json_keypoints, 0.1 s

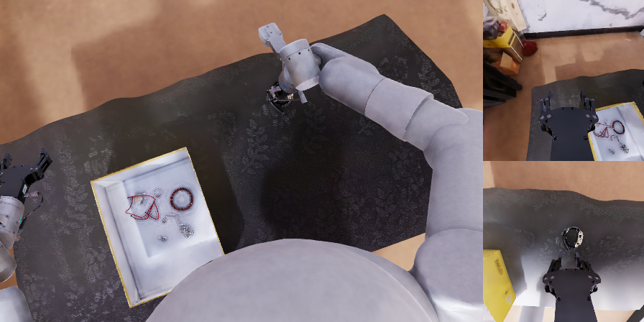R 459 -222 109, 12 2 -99, 7 -100 -1, 32. L 456 365 265, 78 -15 -60, -17 -99 2, 69. Camera 142 -6 1194, 17 -6 -98, -32 -95 0
{"right": {"points": [444.2, -223.9, 227.8, 457.2, -195.5, 109.0, 461.0, -247.8, 108.5]}, "left": {"points": [361.8, 383.0, 336.8, 448.3, 321.0, 265.6, 463.5, 409.1, 263.6]}}

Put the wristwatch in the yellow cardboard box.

{"right": {"points": [454.9, -236.0, 219.6, 467.8, -208.0, 100.5, 469.6, -262.4, 100.4]}, "left": {"points": [362.0, 382.8, 337.0, 448.5, 320.9, 265.7, 463.7, 409.0, 263.7]}}
